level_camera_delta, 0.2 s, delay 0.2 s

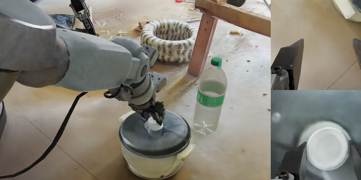R 52 568 670, 26 88 40, 83 0 -55, 38. L -127 396 867, 41 88 -22, 11 -29 -95, 44. Camera 721, 0 57 82, 100 0 0

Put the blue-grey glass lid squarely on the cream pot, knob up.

R495504494499501501528 L500500500500500500501
